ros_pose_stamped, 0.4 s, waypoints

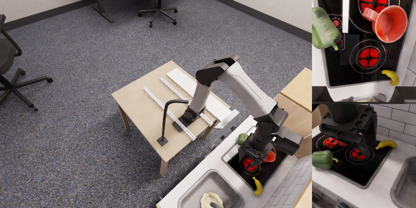R 327 -27 73, 24 -4 -97, 97 5 23, 36. Camera 222 -416 743, -44 35 -83, 62 78 0
pose: {position: {x: 0.3268, y: -0.0271, z: 0.0731}, orientation: {x: 0.685, y: 0.719, z: 0.068, w: 0.100}}
gripper: {position: 0.0361}

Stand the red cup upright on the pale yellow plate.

pose: {position: {x: 0.3480, y: 0.0716, z: 0.0845}, orientation: {x: 0.518, y: 0.850, z: 0.081, w: 0.055}}
gripper: {position: 0.0357}
